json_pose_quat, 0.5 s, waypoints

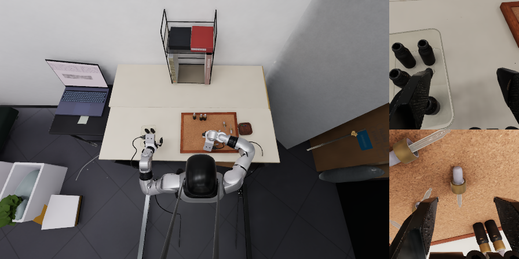R 298 -50 69, 28 8 -96, 19 97 13, 57. L 273 279 99, 82 -9 -57, -9 -100 2, 64. Camera -28 23 1045, 36 2 -93, 1 -100 -1
{"right": {"position": [0.298, -0.050, 0.069], "rotation": [0.134, 0.102, 0.984, 0.054], "gripper": 0.057}, "left": {"position": [0.273, 0.279, 0.099], "rotation": [0.030, 0.885, -0.036, 0.464], "gripper": 0.064}}

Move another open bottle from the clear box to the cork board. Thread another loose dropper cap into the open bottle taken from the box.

{"right": {"position": [0.306, -0.051, 0.070], "rotation": [0.170, 0.067, 0.983, 0.007], "gripper": 0.058}, "left": {"position": [0.255, 0.313, 0.097], "rotation": [0.012, 0.891, -0.010, 0.453], "gripper": 0.065}}
